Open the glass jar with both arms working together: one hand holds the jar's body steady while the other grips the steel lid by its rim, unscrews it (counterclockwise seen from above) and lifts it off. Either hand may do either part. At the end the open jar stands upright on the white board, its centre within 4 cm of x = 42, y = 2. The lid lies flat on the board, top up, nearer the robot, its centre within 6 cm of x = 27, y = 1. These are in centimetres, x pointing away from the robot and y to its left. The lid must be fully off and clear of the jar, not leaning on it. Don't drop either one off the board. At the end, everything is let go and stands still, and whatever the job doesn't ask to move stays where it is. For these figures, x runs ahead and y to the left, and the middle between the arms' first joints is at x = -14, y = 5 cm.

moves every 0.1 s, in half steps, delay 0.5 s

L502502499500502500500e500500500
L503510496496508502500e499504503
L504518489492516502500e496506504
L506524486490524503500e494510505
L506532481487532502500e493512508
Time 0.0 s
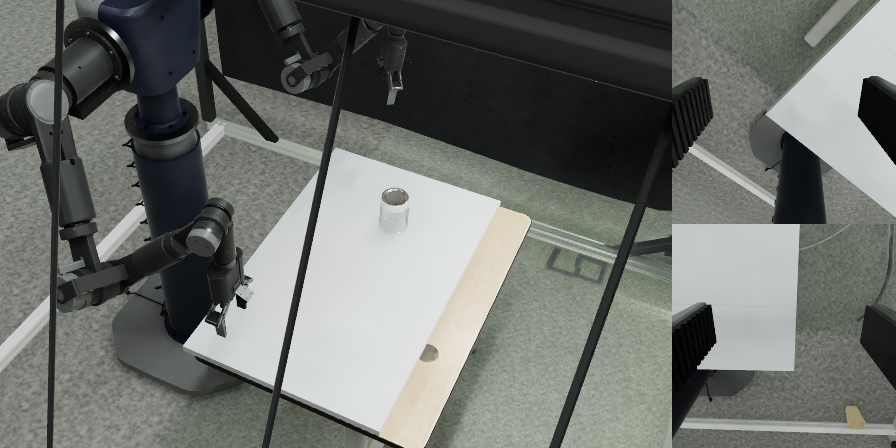C545 R448859529499600502457501410075e387825531 L535849719491599505526507404074e490824717

L507540474483536502500e490516512
L507544470480542501500e488516513
L507548465478546500500e488518515
L505550457475548499500e486520516
L501550453471550496500e486520516
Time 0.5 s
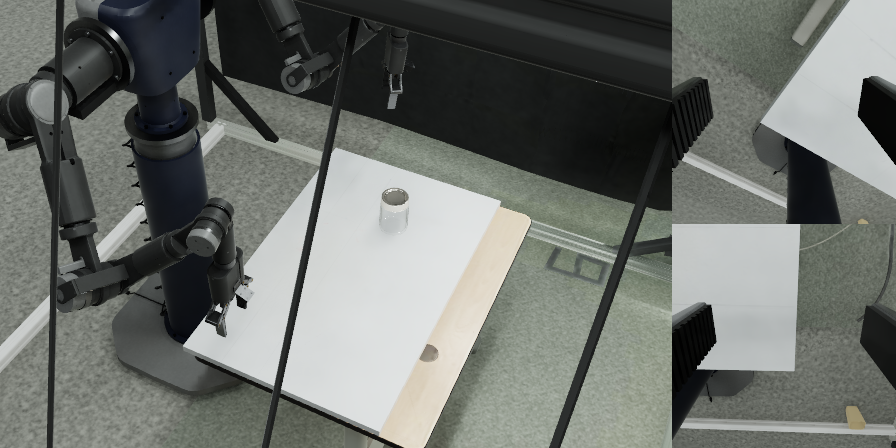C545 R448859529499600502457501410075e387825531 L537851715492600499509500400074e489824718

L499548449468552494500e484520517
L497544445465552493500e483520520
L495540442463550489500e483520520
L495534442462548486500e480522519
L494528443461546484500e481520521
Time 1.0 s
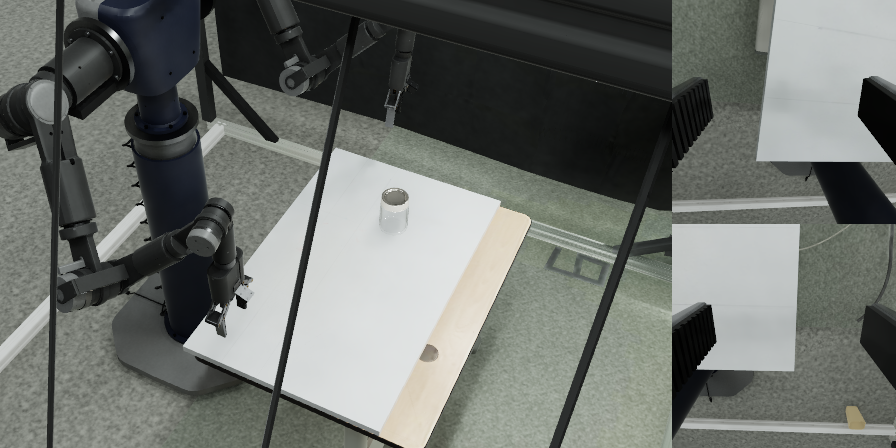C545 R448859529499600502457501410075e387825531 L540862704490598481465479409074e486829721

L495522445459540480500e481520521
L495514446458536479500e479520520
L496508448460532478500e480518519
L499502453461528477500e481518521
L501496462463522476500e480518519
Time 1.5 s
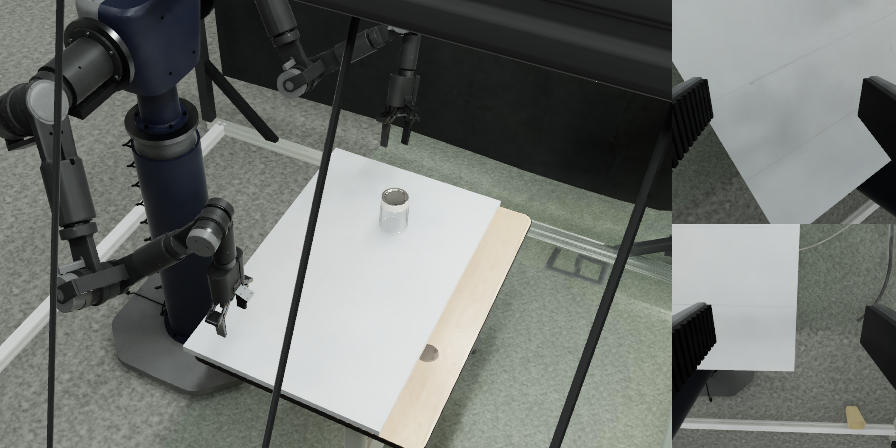C545 R448859529499600502457501410075e387825531 L541871688486588454424461448074e482834725

L504492469467518474500e479516517
L504490473470514475500e481514516
L504490478473510478500e483512515
L507490483477508480500e486510512
L506492490480504483500e487508511
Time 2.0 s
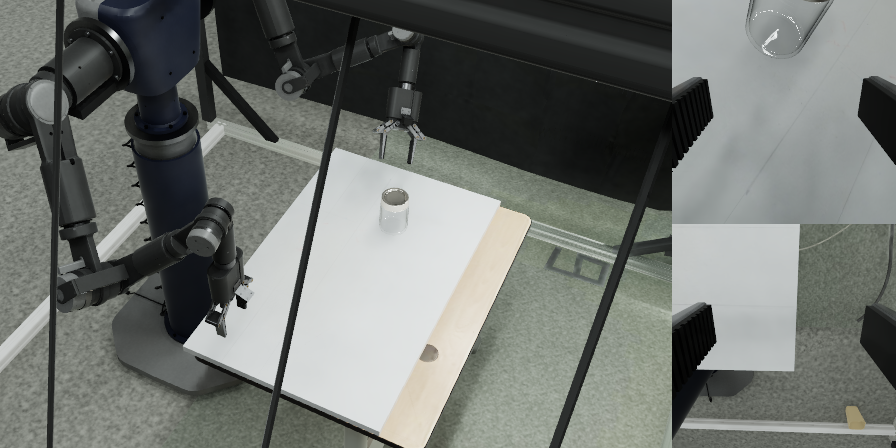C545 R448859529499600502457501410075e387825531 L542871673486568428405471491074e477838730

L506492495485502488500e489508510
L503496496489502492500e493506508
L502500499494500496500e496502504
L498504501e496502502
L498506501
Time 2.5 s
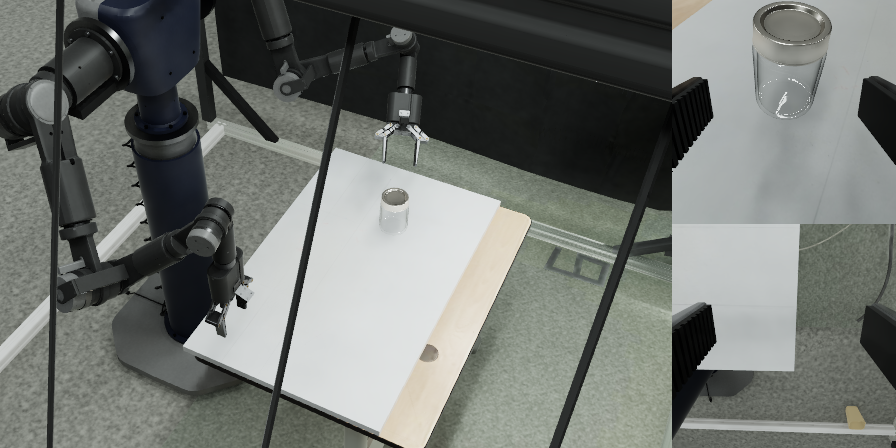C545 R448859529499600502457501410075e387825531 L544866665491549414400495508074e473841733

L498504501
L498504501
L498504501
L498504501
hold
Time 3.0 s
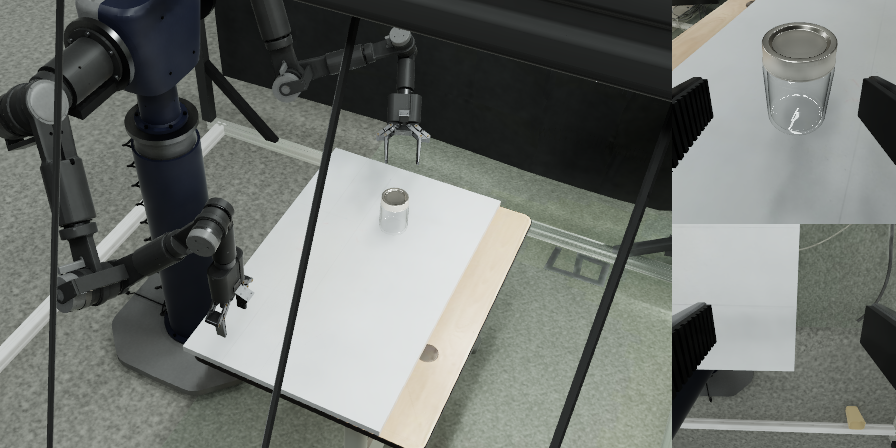C545 R448859529499600502457501410075e387825531 L545865665493543410400502509074e472843735

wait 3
L497510495496502500500
L496520488491502500500
L496526487489502501500
L494526487489502501500e494510528
L494524487490502503500e496510533
L491530491492502502500
L494526487490502503500
L495524485490502503500
L496522484489500501500
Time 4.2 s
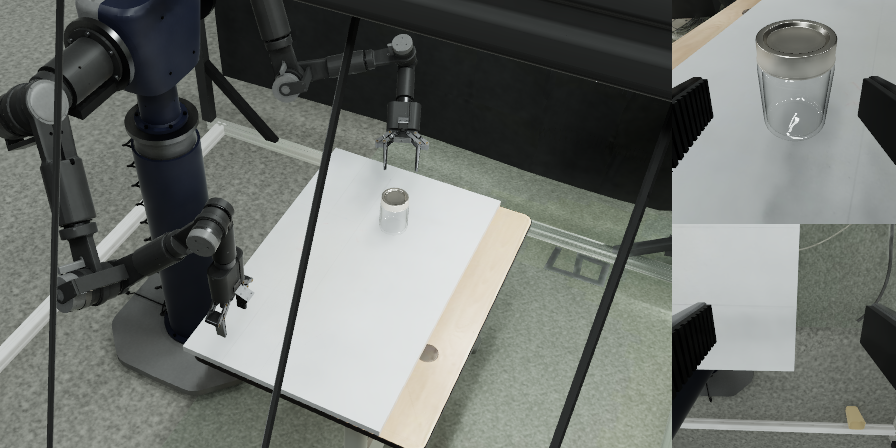C545 R448859529499600502457501410075e387825531 L545869662492537408401502510074e471843736

L495522485489500501500e505502520
L494522483488502504500e511500521
L493526486490504503500
L496522484490502503500
L497518481490502503500
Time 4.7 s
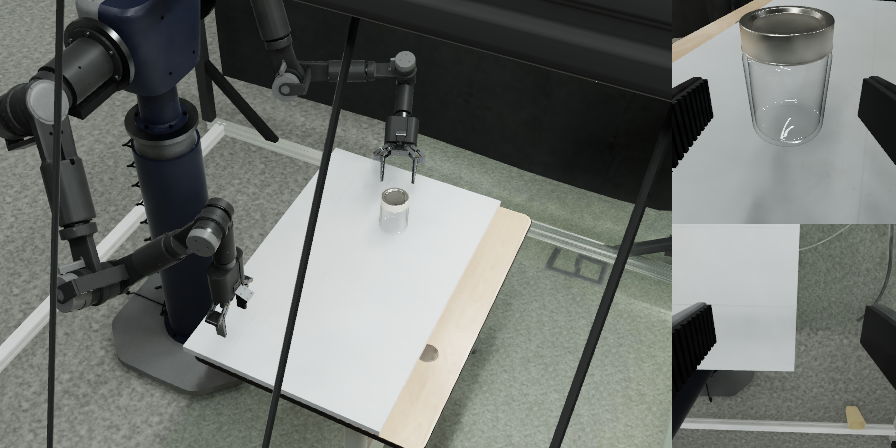C545 R448859529499600502457501410075e387825531 L542876658489529405401502512074e471844740

L496518479490502503500
L498514479489500501500
L497514477489500501500
L495514478490502503500
L497508477495502503500
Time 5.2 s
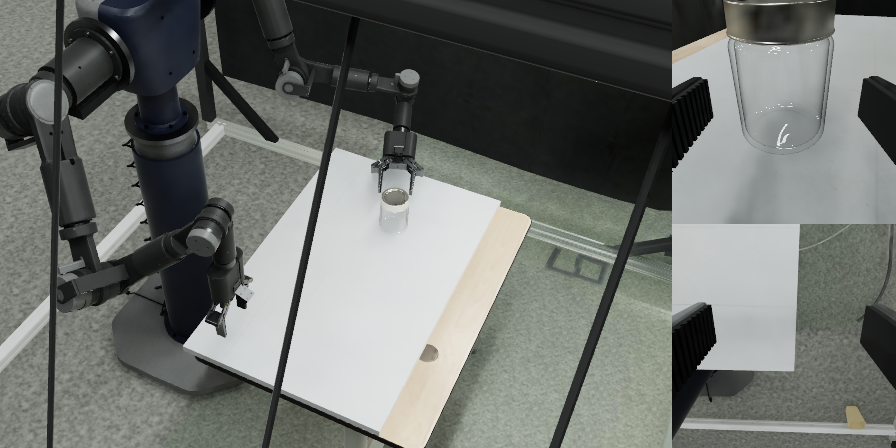C545 R448859529499600502457501410075e387825531 L541881654487518403401502513074e474844743

L499500476
L499498476
L496500479
L497500481e504500503
L498500483e502500504
